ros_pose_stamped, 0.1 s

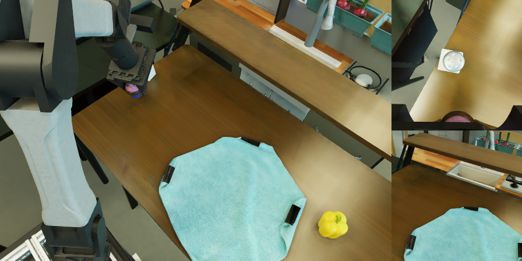R 292 273 43, 33 15 -93, 50 -86 3, 47. Camera 68 -212 619, 37 41 -83, 74 -67 0
pose: {position: {x: 0.2919, y: 0.2732, z: 0.0430}, orientation: {x: -0.949, y: -0.258, z: -0.180, w: 0.032}}
gripper: {position: 0.0468}

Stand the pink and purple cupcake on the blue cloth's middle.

pose: {position: {x: 0.2960, y: 0.2395, z: 0.0785}, orientation: {x: -0.950, y: -0.228, z: -0.209, w: 0.045}}
gripper: {position: 0.0016}
